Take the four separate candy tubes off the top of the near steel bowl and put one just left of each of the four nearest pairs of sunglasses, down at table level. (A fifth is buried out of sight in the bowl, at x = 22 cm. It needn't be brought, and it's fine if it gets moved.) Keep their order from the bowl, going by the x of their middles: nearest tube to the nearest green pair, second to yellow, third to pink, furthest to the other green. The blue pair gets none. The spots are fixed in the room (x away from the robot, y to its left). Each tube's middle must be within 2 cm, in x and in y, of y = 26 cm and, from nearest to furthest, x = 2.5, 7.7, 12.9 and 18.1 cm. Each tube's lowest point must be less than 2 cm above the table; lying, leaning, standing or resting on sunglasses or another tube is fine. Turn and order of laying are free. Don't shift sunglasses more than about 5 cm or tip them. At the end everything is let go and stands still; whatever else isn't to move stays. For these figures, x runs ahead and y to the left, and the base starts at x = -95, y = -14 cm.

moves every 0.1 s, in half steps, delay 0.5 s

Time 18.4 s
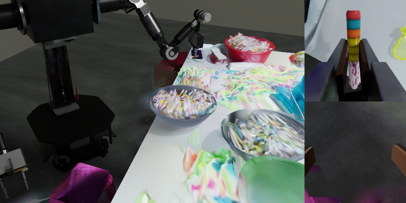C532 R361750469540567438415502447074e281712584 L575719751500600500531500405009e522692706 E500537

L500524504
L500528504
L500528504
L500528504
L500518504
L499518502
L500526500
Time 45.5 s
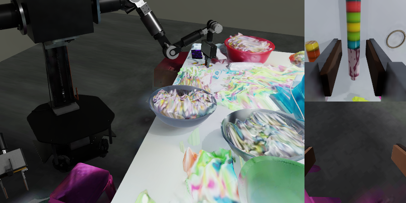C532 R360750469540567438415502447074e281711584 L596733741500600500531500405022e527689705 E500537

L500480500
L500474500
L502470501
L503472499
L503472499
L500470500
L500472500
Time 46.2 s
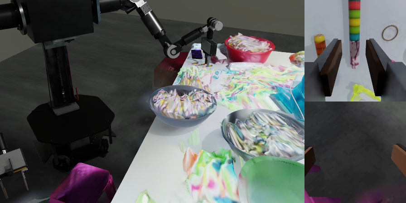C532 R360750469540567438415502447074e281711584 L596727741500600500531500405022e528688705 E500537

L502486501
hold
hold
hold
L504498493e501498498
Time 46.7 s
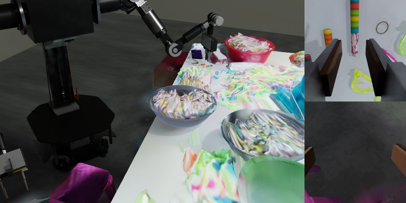C532 R360750469540567438415502447074e281711584 L596720741500600500531500405022e531686705 E500537

L513494475499510497500e502498494
L524488451498520496500e502496489
L533482426498530496500e502494485
L539478402499540494500e503492481
L540474378498546492500e501492477
L535472356498552492500e503490473
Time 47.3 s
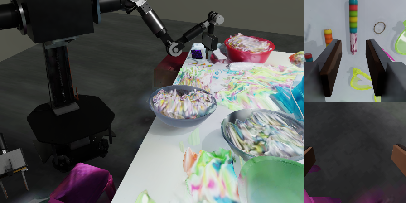C532 R360750469540567438415502447074e281711584 L597719739501600500528500404022e532685705 E500537

L526468336497560493500e503486469
L511466322497564493500e504484464
L493466310499568494500e503484462
L474468303499572494500e502482459
L455468303500572496500e502480456
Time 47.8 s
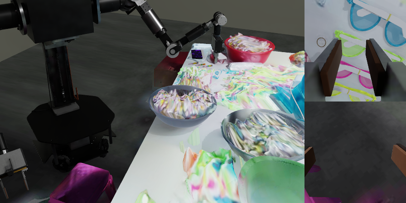C532 R361750469540567438415502447074e281711583 L606714714506600497495498400022e532683700 E500537

L435472309502572497500e500478455
L415476320502572497500e499478454
L401480335504572498500e497478456
L392484353506568499500e497476456
L386488373507564500500e496476457
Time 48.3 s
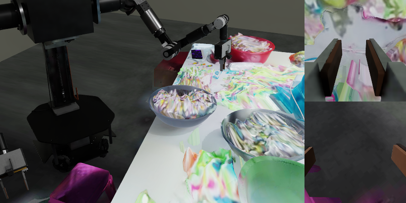C532 R361750469540567438415502447074e281711583 L603704659507599491431498428022e533678689 E500537

L385492394507560500500e495478459
L391496414507554500500e493480462
L401500432507546500500e493482467
L413502450507540500500e494482472
L430502465507532500500e495486478
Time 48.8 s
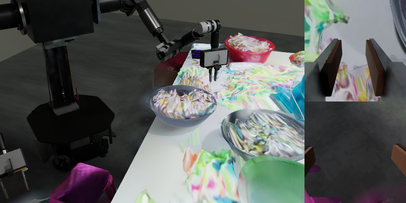C532 R361750469540567438415502447074e281711583 L576700616502600492401501485022e533672678 E500537

L448502477506522499500e496488483
L471502486503512499500e498494489
L490500496e499496494
hold
hold
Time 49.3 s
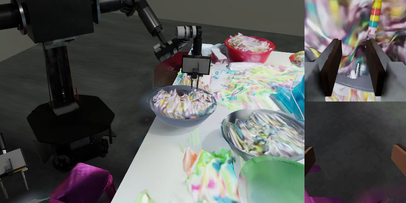C532 R360750469540567438415502447074e281711584 L551700599500600498404500527022e531668670 E500537

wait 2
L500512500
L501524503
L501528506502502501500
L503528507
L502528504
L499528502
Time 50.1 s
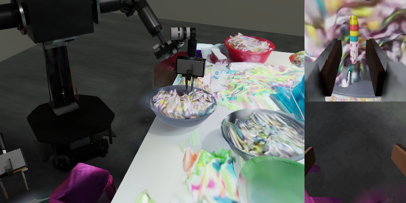C532 R360750469540567438415502447074e281711584 L547701597500600499405500532022e531668669 E500537

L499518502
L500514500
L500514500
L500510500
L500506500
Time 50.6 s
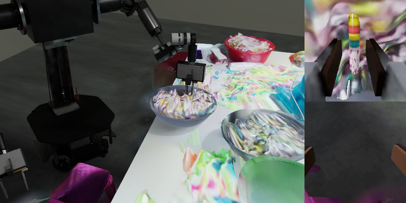C532 R360750469540567438415502447074e281711584 L548708598500600500405500532022e530670671 E500537

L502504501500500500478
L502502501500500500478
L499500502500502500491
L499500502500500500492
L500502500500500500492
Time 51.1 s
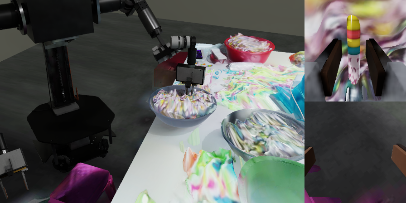C532 R360750469540567438415502447074e281711584 L548711598500600500405500532022e530672672 E500537

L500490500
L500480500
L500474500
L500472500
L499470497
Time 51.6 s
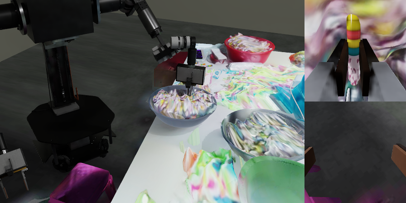C532 R360750469540567438415502447074e281711584 L548711598500600500405500533009e530671672 E500537

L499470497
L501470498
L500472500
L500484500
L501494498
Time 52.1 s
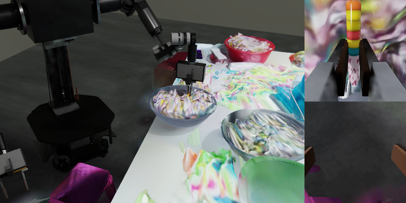C532 R360750469540567438415502447074e281711584 L548705599500600500406500533009e531669671 E500537

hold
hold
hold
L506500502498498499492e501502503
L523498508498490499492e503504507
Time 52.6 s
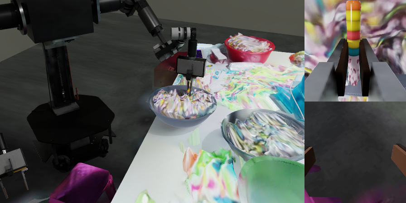C532 R360750469540567438415502447074e281711584 L548700598500600500406500533009e531667669 E500537

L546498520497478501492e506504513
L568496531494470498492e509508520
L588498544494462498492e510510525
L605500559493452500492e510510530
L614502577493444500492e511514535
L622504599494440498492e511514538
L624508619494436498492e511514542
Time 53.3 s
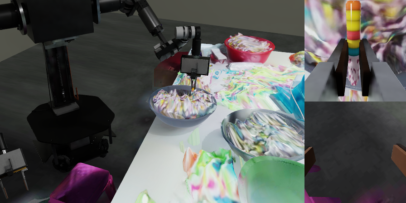C532 R360750469540567438415502447074e281711584 L557699602501600497402501519009e532668672 E500537

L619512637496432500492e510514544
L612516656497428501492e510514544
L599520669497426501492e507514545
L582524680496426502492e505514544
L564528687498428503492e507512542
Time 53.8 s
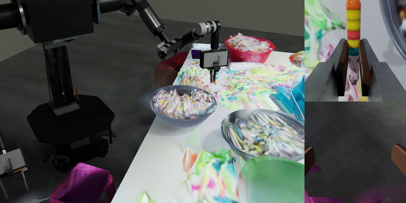C532 R360750469540567438415502447074e281711584 L588700625505600492406502466009e535671681 E500537

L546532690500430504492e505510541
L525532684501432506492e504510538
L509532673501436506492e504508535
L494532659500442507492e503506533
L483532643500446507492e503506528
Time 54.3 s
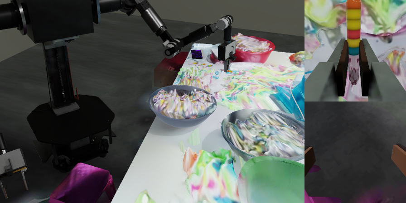C532 R360750469540567438415502447074e281711584 L613706671508599494449499414009e537675692 E500537

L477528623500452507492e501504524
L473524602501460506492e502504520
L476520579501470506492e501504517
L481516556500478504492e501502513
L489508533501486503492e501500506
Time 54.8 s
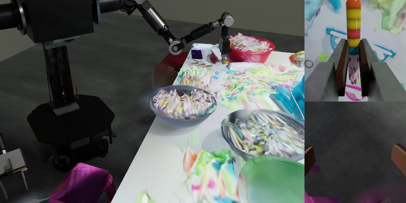C532 R360750469540567438415502447074e281711584 L615714716505600499505499400009e538677701 E500537

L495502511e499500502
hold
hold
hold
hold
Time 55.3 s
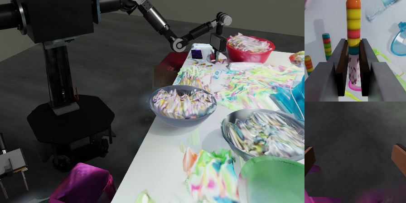C532 R360750469540567438415502447074e281711584 L609719735500600500531500405009e538678705 E500537

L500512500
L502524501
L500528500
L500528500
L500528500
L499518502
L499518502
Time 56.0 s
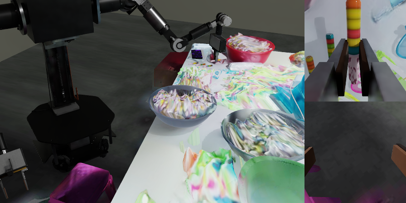C532 R360750469540567438415502447074e281711584 L609722736500600500531500405009e538679705 E500537

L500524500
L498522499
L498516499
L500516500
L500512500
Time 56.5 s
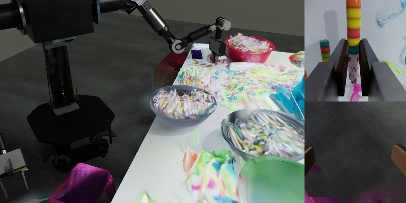C532 R360750469540567438415502447074e281711584 L609728736500600500531500405009e536681706 E500537

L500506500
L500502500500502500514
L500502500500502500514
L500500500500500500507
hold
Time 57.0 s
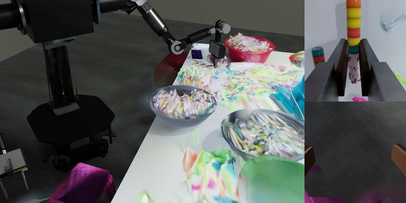C532 R360750469540567438415502447074e281711584 L609733736500600500531500405009e535682706 E500537

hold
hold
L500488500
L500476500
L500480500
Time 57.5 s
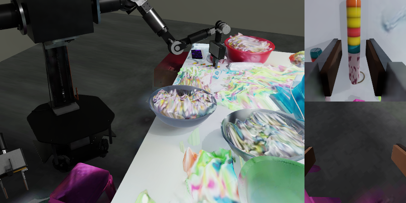C532 R360750469540567438415502447074e281711584 L609733736500600500531500405022e535682706 E500537

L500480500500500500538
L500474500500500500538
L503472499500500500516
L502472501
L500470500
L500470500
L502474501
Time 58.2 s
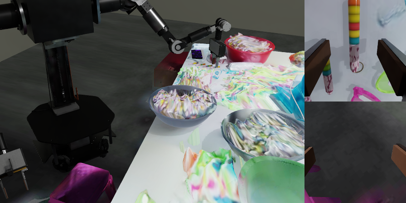C532 R360750469540567438415502447074e281711584 L609727736500600500531500405060e536681706 E500537

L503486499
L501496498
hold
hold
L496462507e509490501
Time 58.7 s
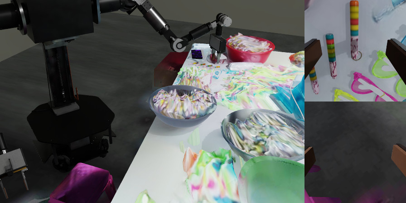C532 R360750469540567438415502447074e281711584 L609720736500600500531500405060e538678706 E500537

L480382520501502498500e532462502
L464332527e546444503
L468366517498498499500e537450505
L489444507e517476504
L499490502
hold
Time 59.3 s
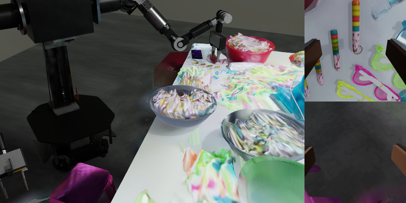C532 R360750469540567438415502447074e281711584 L607708738499600501530501405060e541675706 E500537

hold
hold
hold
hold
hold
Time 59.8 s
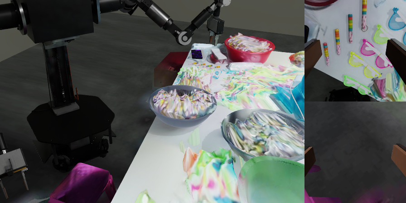C532 R360750469540567438415502447074e281711584 L603691740500600500531500405060e546668706 E500537

hold
hold
hold
hold
hold
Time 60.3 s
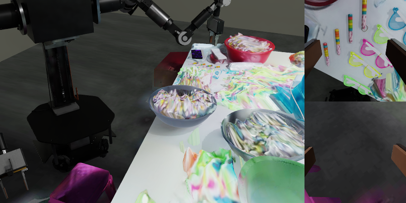C532 R360750469540567438415502447074e281711584 L603691740500600500531500405060e546668706 E500537

hold
hold
hold
hold
hold
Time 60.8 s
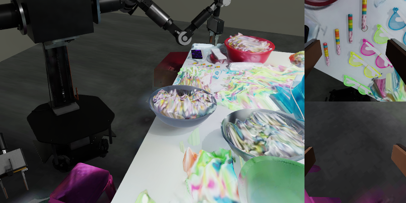C532 R360750469540567438415502447074e281711584 L603691740500600500531500405060e546668706 E500537

done
